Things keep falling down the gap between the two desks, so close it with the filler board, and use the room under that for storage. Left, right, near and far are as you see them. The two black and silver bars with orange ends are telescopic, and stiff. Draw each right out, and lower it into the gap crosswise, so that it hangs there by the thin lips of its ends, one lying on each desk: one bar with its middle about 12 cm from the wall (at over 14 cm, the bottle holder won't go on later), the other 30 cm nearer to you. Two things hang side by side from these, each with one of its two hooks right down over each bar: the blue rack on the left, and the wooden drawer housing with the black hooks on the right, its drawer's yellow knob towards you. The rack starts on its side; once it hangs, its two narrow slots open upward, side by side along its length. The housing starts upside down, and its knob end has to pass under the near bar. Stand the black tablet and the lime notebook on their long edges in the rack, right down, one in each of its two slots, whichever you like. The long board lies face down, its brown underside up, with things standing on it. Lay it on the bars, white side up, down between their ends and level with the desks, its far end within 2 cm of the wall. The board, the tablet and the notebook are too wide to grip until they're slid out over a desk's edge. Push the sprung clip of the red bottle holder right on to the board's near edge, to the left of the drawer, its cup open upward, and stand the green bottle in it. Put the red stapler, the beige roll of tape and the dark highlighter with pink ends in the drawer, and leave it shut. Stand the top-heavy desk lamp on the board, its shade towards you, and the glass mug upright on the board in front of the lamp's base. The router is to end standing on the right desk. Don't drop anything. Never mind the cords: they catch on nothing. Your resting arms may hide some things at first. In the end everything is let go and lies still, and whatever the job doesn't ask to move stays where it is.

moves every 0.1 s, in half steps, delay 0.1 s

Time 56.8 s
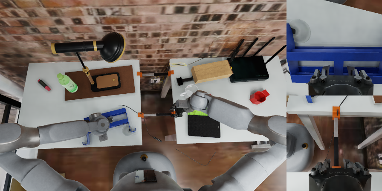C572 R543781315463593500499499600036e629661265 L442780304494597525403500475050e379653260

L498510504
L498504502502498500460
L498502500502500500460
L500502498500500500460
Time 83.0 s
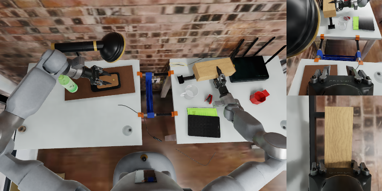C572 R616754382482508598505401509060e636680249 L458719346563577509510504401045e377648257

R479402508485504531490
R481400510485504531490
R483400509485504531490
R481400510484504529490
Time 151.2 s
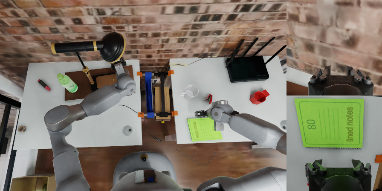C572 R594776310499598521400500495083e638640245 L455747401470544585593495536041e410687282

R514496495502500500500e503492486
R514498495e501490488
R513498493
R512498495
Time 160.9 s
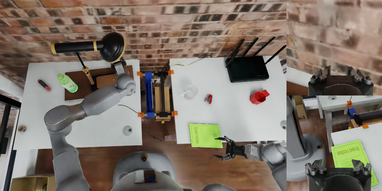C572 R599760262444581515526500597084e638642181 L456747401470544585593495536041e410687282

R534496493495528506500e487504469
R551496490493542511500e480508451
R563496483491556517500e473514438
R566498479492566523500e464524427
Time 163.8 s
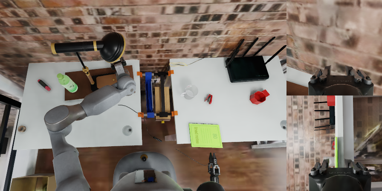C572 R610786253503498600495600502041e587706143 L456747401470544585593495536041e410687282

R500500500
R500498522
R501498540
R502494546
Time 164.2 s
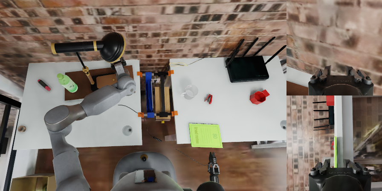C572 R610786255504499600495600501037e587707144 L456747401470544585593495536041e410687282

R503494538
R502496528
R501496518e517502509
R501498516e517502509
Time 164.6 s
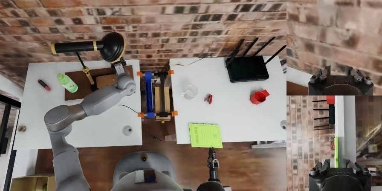C572 R611786261504498600495600502037e588709145 L456747401470544585593495536041e410687282

R497500516
R497498518
R499498516
R499498516
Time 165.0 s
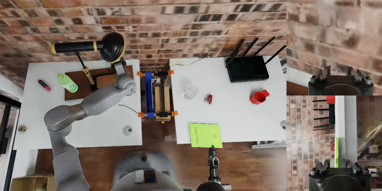C572 R611786264504498600495600502037e589709147 L456747401470544585593495536041e410687282

R499498516
R499498510502500500463
R498498506502500500463
R498500502500498500476
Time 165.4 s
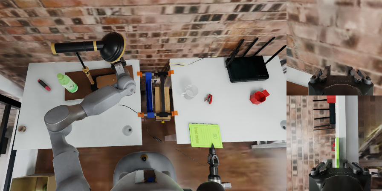C572 R611785267504498600496600502007e590710147 L456747401470544585593495536041e410687282

R498500500500498500494
R498500500500500500494
R498500500500500500494
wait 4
R498488500
R498476500
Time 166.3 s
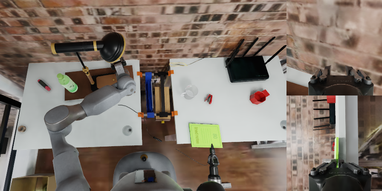C572 R611785266503498600496600502006e590709147 L456747401470544585593495536041e410687282

R502440500
R506412502
R504436502
R504474504
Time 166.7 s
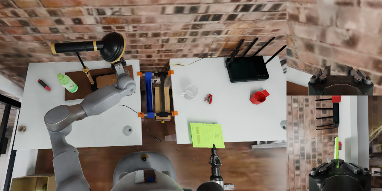C572 R610775266503499600495600502006e591702143 L456747401470544585593495536041e410687282

R506494502
R506496502
R506496502
R506496502
R504496502
hold
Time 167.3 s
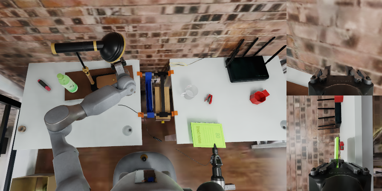C572 R611773266503498600495600502006e591701142 L456747401470544585593495536041e409687282

hold
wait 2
L439512509502494502500e481510486
L323532516507482509500e446524458
L278542510505476514500e440524451
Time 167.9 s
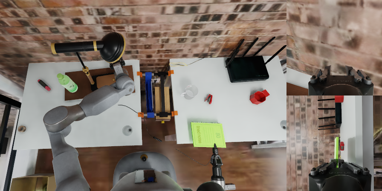C572 R611773267503498600496600502006e591701142 L448748402468542585593495538041e408688280

L369530499501486510500e468512473
L478504502
L508498501
hold
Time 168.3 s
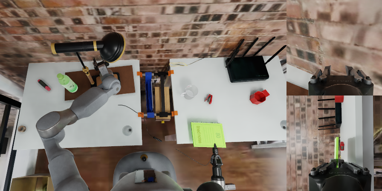C572 R611773267503498600496600502006e591701142 L425753403458539582589500545041e401691275

hold
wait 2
R502500502500498498494e504500502
R505494508499494492494e516496505
R507484517501488484494e533490511
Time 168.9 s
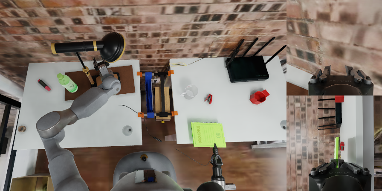C572 R611773267502498600497600502006e592700142 L425753403459539582589499545041e401691275

R512474527500480474494e550484518
R513466537501474466494e564478525
R514458547503470458494e575472534
R507452556504466452494e584468543
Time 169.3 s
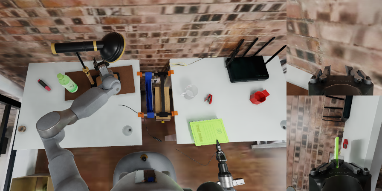C572 R613767273487499599517598503006e603697147 L425753403459538583589499545041e401691275

R501446564508460447494e591460555
R492444571509454443494e596454568
R482440576513452439494e597448578
R468438577517448438494e594442591
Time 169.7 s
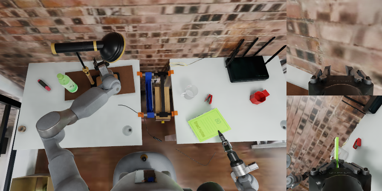C572 R612756287459505591551584519006e621689159 L425753403459538583589499545041e401691275

R452440578519442438494e589438605
R438442579523440438494e580436618
R424442576527436440494e569434627
R409450568529434441494e555434636
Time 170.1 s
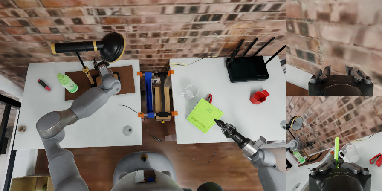C572 R600744303430519569567550555006e638676181 L425753403459538583589499545041e401691275

R399454560534430445494e542436643
R388462551534428451494e526438646
R381466542534428455494e512440650
R378472532535428459494e496444645
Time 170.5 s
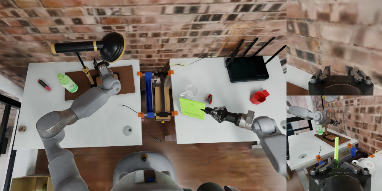C572 R578736314414538535541509591006e646663209 L425753403459538583589499545041e401691275

R375480520535428465494e483450642
R378484510534430469494e471454635
R382490502532434473494e462460626
R387492493530436477494e455466616
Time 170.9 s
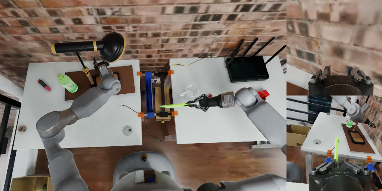C572 R553732316417556502489480597006e642653238 L425753403459538583589499545041e401691275

R397496488527440482494e450472604
R407498486525446486494e447476593
R418500483521452488494e450480578
R430500484517460493494e455486564
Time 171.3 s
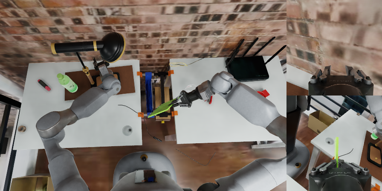C572 R532732312429568481448467579006e633648258 L425753403459538583589499545041e401691275

R445500486514468495494e462490551
R461502489510476495494e471494536
R478500496506486498494e484498521
R492498501e495498506
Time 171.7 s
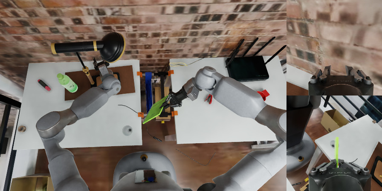C572 R522733308437572472431464563006e626646267 L425753403459538583589499545041e401691275

hold
R502500504
R502500504
R502500506
R500500504
hold
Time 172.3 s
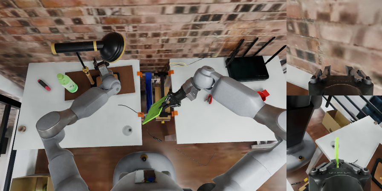C572 R522733308437573472430464562006e625646269 L425753403459538583589499545041e401691275

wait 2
R500510506502496496494e493498509
R502534520511486483494e467494535
R499564538519472468494e435490564
R491578559527462458494e401490586
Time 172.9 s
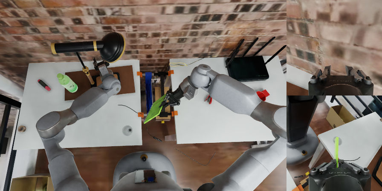C572 R523738312446580472423467554006e619645273 L425753403459538583589499545041e401691275

R480578578532454453494e373494593
R465568593538452453494e359498588
R450552596539454457494e353502572
R437534587535458463494e362506555
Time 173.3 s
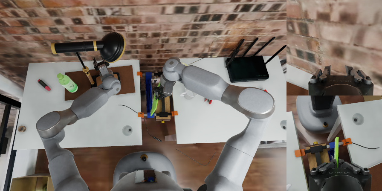C572 R519754328485598484403488519006e596643290 L425753403459538583589499545041e401691275

R439518569528466474494e388508535
R457508542517480485494e431508518
R485502517507494493494e472504506
R498502506
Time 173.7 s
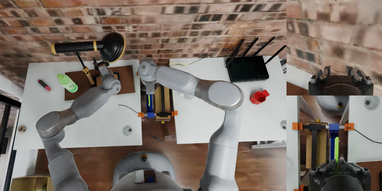C572 R510758339503600500400503498006e576644297 L425753403459538583589499545041e401691275

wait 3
R504498504
R504496506
R504526506
R502556504
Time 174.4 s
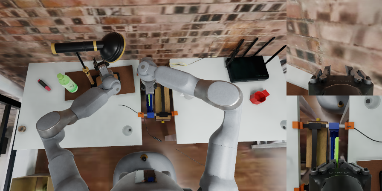C572 R510759341503600501400503498006e575646297 L425753403459538583589499545041e401691275

R502560496e503556508
R502560496e504560506
R498566500
R500558496
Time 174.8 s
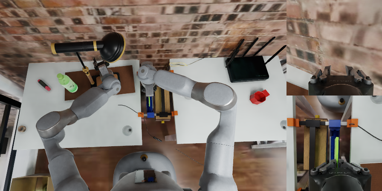C572 R510770341503600501400503498006e575654298 L425753403459538583589499545041e401691275

R500558496
R500566502
R502560498e494554500
R502556498500500496494e490554499
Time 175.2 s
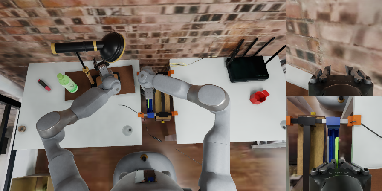C572 R510783341503600501400503497007e572663299 L425753403459538583589499545041e401691275

R496550500500500496494
R496542498500500496494
R498534498500500496494
R498530500500502496494
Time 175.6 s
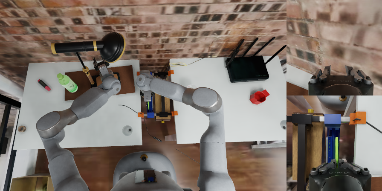C572 R509792341506600501400506497007e569671299 L425753403459538583589499545041e401691275

R498528500500500496494e490536495
R498522500e496536494
R498518498
R500514500500502498494
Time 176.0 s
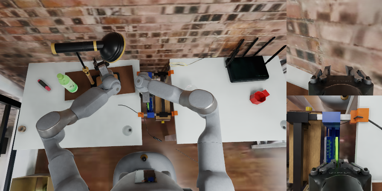C572 R509797341508600501400508497006e567676298 L425753403459538583589499545041e401691275

R498512500
R498514500
R502516500e503524494
R502512500e507524493
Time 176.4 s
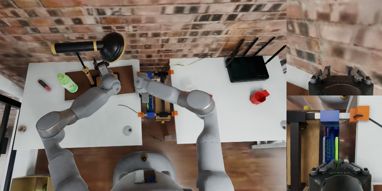C572 R508800341509600501400509498006e566679298 L425753403459538583589499545041e401691275

R500506496
R502504496
R502504496
R502504496
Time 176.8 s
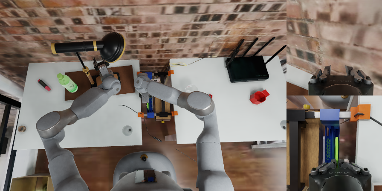C572 R508800341509600501400509498006e566681297 L425753403459538583589499545041e401691275

R502504496
R502504496
R502504496
R502502496
R502502496
R500502496
R500502496
R500502498
hold
R500502496500500500514
R500502496500500500509
R500502498500498500506
R501494508
R501494508
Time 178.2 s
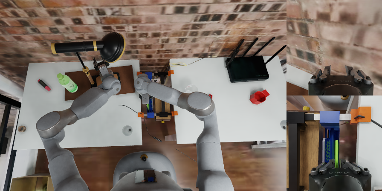C572 R509801340509600500400509497015e567682297 L425753403459538583589499545041e401691275

R500496506
R500464502
R500428502
R497408506
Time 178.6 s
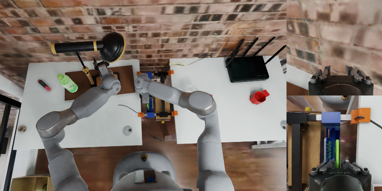C572 R509797340509600501400509497015e568679298 L425753403459538583589499545041e401691275

R494410502
R496448498
R496482500
hold
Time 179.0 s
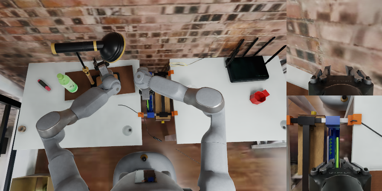C572 R509783341509600502400509497015e572671299 L425753403459538583589499545041e401691275

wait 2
R502472476
R502440454
R498422448
R496422446
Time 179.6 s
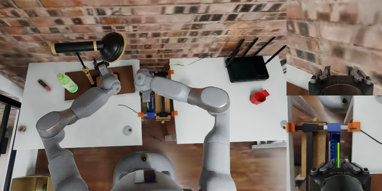C572 R509774334509600501400509498015e577665298 L425753403459538583589499545041e401691275

R497424444
R500422446e521424492
R500424446e515414491
R504424452
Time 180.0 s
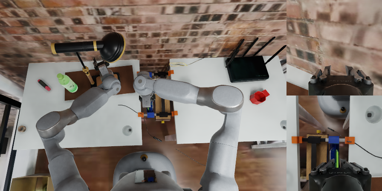C572 R509761323508600500400508498015e582655297 L425753403459538583589499545041e401691275

R504456470
R499484492e502480496
Re498490498
hold
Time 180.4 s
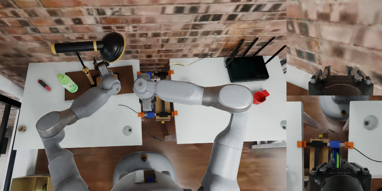C572 R509753318509600501400509497015e584647295 L425753403459538583589499545041e401691275

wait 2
R504500500500502500500e502498500
R516504499498506500500e512498495
R536508497494512500500e527498492
R556510497492518501500e543498484
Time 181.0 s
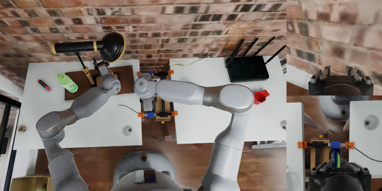C572 R511754318509600500400509500015e585646295 L425753403459538583589499545041e401691275

R572512496490524503500e557498479
R584516491488530503500e568498470
R597518484486536503500e577500464
R602520476484542505500e586500453
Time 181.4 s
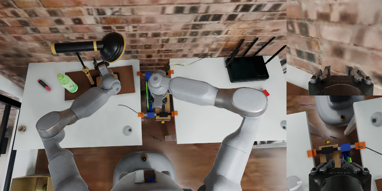C572 R526756316506599490402507518015e597646290 L425753403459538583589499545041e401691275

R608520467483546507500e594502442
R611522457481550510500e597504432
R608522447481556512500e600506420
R603524437479560514500e599510406
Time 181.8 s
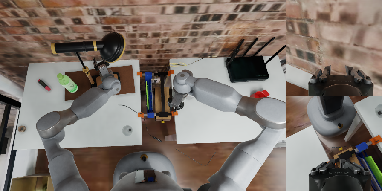C572 R546760309493597477413506549015e615647278 L425753403459538583589499545041e401691275

R592522426477562518500e594516396
R582522421478566520500e589520382
R569522416476570520500e582524373
R553520413474572524500e571530364
